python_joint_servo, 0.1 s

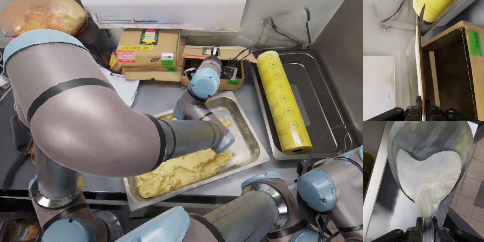R joints 25 -133 156 -113 -90 186, 191 -387 74, -1 1 -100, -94 -33 0, 16. L joints 39 -57 109 -193 -58 -113, 660 -92 167, 83 -17 -53, -52 11 -85, 6. Camera 81 2 769, 43 4 -90, 4 -100 -3
right.servo_j([0.435, -2.326, 2.726, -1.973, -1.576, 3.246])
right.gripper.move(0.016)
left.servo_j([0.677, -0.999, 1.900, -3.362, -1.010, -1.966])
left.gripper.move(0.006)

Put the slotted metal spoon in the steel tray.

right.servo_j([0.432, -2.370, 2.669, -1.873, -1.576, 3.244])
right.gripper.move(0.000)
left.servo_j([0.641, -1.028, 1.959, -3.379, -0.984, -1.993])
left.gripper.move(0.000)
